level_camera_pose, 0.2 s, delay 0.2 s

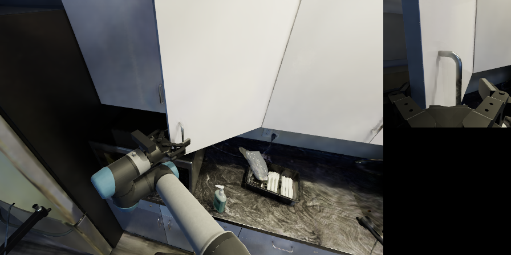R -43 408 473, 69 0 72, 72 0 -69, 85. Camera 992, 0 62 79, 100 0 0
R489602368569500572572500431085

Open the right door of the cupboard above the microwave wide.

R492602362569500573573499431085
